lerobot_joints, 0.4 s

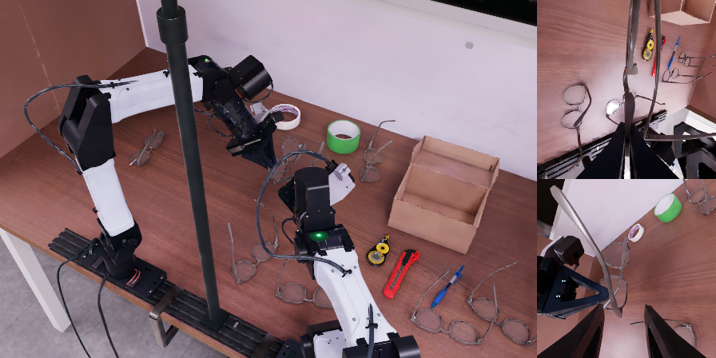R joints 41 43 31 -9 7 57, 241 -60 247, 77 53 -35, 9 -64 -77, 36. L joints -25 89 80 -60 31 -38, 276 28 228, 7 -60 -80, 10 -79 60, 4. Camera -430 -374 1021, 60 35 -72, 50 -87 0
{"right_j1.pos": 41.1, "right_j2.pos": 43.1, "right_j3.pos": 30.8, "right_j4.pos": -8.6, "right_j5.pos": 6.9, "right_j6.pos": 57.4, "right_grip.pos": 39, "left_j1.pos": -25.3, "left_j2.pos": 88.7, "left_j3.pos": 79.8, "left_j4.pos": -60.0, "left_j5.pos": 30.8, "left_j6.pos": -38.1, "left_grip.pos": 4}

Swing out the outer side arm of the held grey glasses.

{"right_j1.pos": 31.0, "right_j2.pos": 50.3, "right_j3.pos": 41.8, "right_j4.pos": -22.8, "right_j5.pos": -14.3, "right_j6.pos": 49.1, "right_grip.pos": 38, "left_j1.pos": -24.2, "left_j2.pos": 83.2, "left_j3.pos": 72.4, "left_j4.pos": -55.2, "left_j5.pos": 33.1, "left_j6.pos": -24.2, "left_grip.pos": 0}
